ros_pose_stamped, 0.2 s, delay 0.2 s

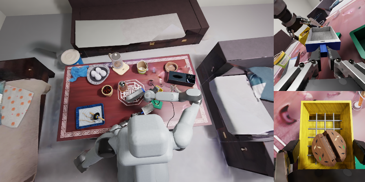R 486 -196 109, 36 -35 -86, -70 -71 0, 86. L 279 -28 126, 56 -80 -21, -74 -37 -56, 13. Camera 0 40 1411, 37 -2 -93, -7 -100 0
right_pose: {position: {x: 0.4857, y: -0.1965, z: 0.1091}, orientation: {x: 0.893, y: -0.367, z: 0.241, w: 0.099}}
right_gripper: {position: 0.0860}
left_pose: {position: {x: 0.2788, y: -0.0280, z: 0.1265}, orientation: {x: 0.547, y: -0.552, z: 0.620, w: 0.109}}
left_gripper: {position: 0.0129}

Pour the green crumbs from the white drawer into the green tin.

right_gripper: {position: 0.0446}
left_pose: {position: {x: 0.3102, y: -0.0295, z: 0.1019}, orientation: {x: 0.696, y: -0.350, z: 0.590, w: 0.214}}
left_gripper: {position: 0.0000}
